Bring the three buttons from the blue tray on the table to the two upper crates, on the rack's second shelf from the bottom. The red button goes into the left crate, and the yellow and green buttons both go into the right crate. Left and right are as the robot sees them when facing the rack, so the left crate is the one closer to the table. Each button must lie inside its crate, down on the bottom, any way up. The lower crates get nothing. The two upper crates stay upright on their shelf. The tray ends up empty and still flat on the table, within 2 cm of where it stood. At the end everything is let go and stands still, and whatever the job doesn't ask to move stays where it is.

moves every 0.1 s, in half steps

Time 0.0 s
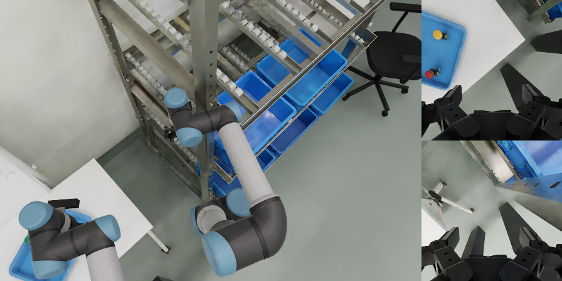C563 R472769388502600499600499509085 L384767294501600502600499509085

L495504506500496500500
L478516524500486500500
L453538550500470500500
L424562572499454498500
L401588585497440500500
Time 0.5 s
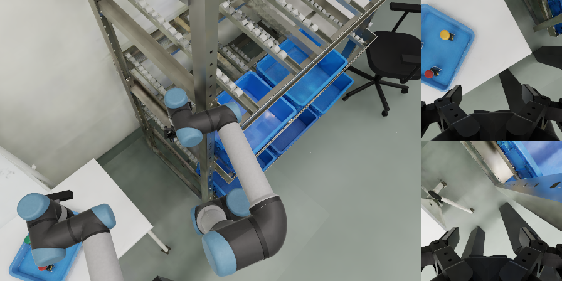C563 R472769388502600499600499509085 L375774304501600502596499529085

L382614587497430500500
L370640581497424500500
L362664567499420498500
L363680549499418498500
L368690526499420498500
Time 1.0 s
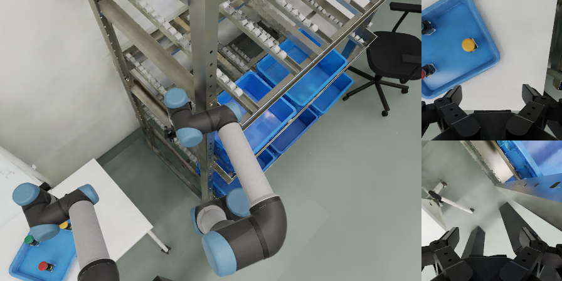C563 R472769388502600499600499509085 L346808320500600501563499578085

L381690507497424500500
L400678492497434500500
L422654482497444500500
L444622477499456498500
L467578480499472498500
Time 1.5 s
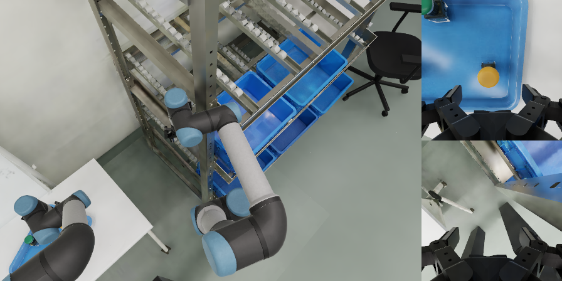C563 R472769388502600499600499509085 L327843319500600500522500598085

L486536488500488500500
L496510495
L500504497
L502504496
L502504496
L500504497
hold
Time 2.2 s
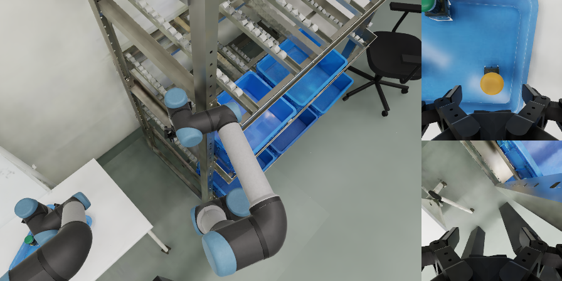C563 R472769388502600499600499509085 L326845318500600500519500598085

hold
hold
hold
L502512499500500500479
L502524499499500498479
L502534499499500498480
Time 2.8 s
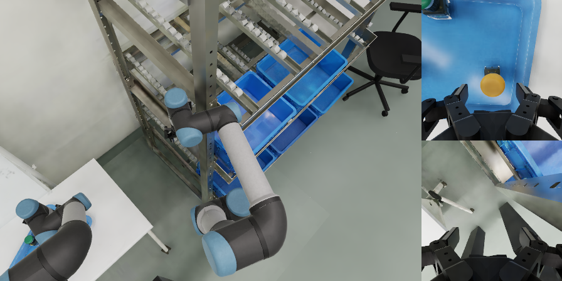C563 R472769388502600499600499509085 L326848317500600500519500598066

L500526500500500500495
L500526500
L500528500
L503534500
L503528500
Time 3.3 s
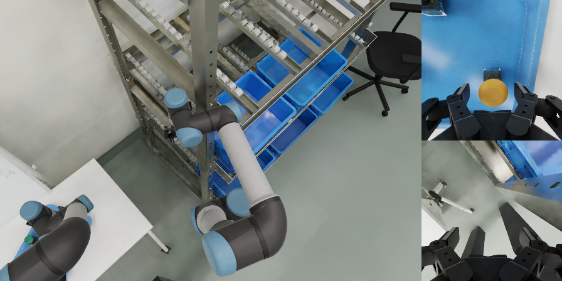C563 R472769388502600499600499509085 L326854317500600500519500598064

L503518500499500498460
L501506502499500498460
L501502502499500498460
L501500502500500500460
L501500502500500500466
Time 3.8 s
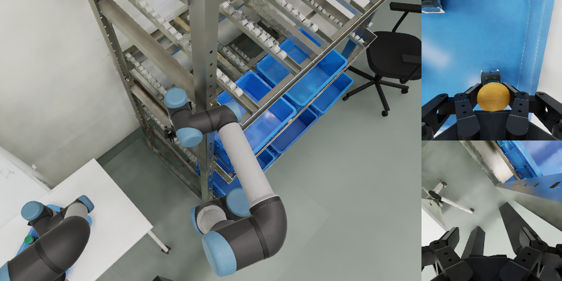C563 R472769388502600499600499509085 L326856317501600500519500598031

L500498503500500500469
L500498503500500500469
L500498503500500500469
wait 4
L500464500
L500430500
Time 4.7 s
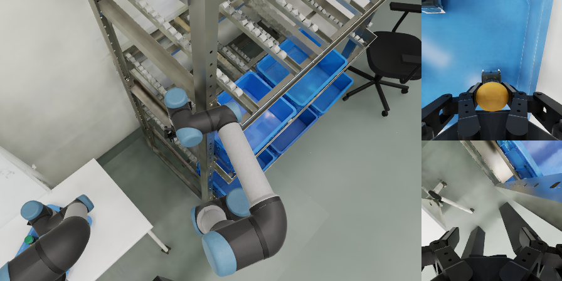C563 R472769388502600499600499509085 L326855317501600499519501598030

L506388508
L512376516
L525370532
L532378541
L525424532
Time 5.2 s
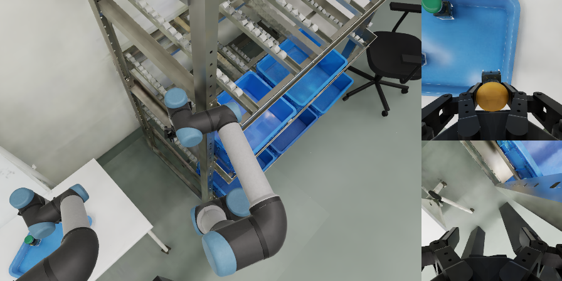C563 R472769388502600499600499509085 L331827323501600499519501598030

L511464514
L500496500
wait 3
L516508508501502502490
L560538525501506502490
L619574542500512500490
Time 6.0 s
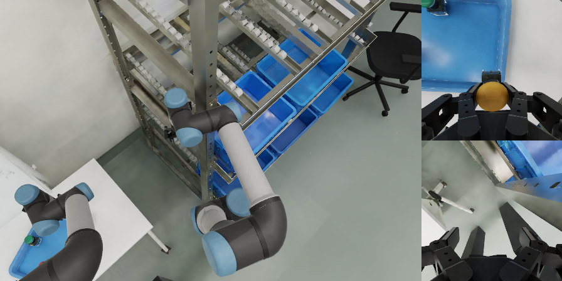C563 R472769388502600499600499509085 L334827325500600500520500598030

L672602546500518500490
L703612532500522500490
L710608506500524500490
L689590482500522500490
L652568468500518500490
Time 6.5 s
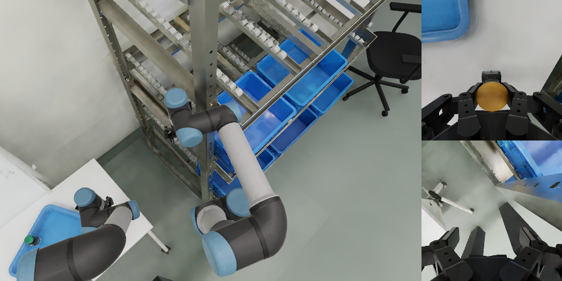C563 R472769388502600499600499509085 L380851329500600500537500593030

L596540473500510500490
L545518486
L510504497
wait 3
L500504500
L500506500
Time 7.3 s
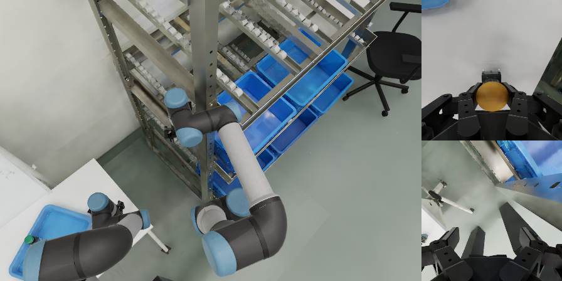C563 R472769388502600499600499509085 L389855326500600500539500592030

L499506498
L499506498
L500508497
L500510497
L500508497
